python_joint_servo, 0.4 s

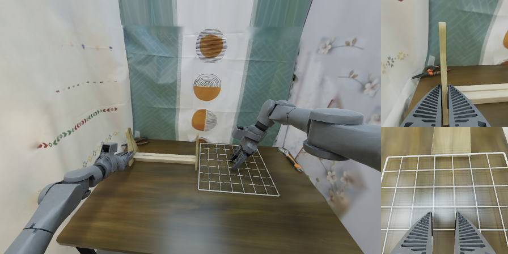R joints 5 -22 -91 -21 24 2 77, 488 -199 25, -1 38 -92, 100 -8 -4, 53. L joints 78 25 -9 -105 -22 31 -10, 522 345 64, 92 -12 -37, -13 -99 -1, 13. Base. Camera -121 26 594, 87 0 -50, 1 -100 1
right.servo_j([0.095, -0.393, -1.583, -0.359, 0.414, 0.042, 1.349])
right.gripper.move(0.053)
left.servo_j([1.354, 0.442, -0.154, -1.826, -0.387, 0.538, -0.182])
left.gripper.move(0.013)
base.move(0.000, 0.000, 0.000)

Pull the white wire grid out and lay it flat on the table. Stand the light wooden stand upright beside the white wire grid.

right.servo_j([0.090, -0.393, -1.589, -0.362, 0.417, 0.044, 1.341])
right.gripper.move(0.012)
left.gripper.move(0.000)
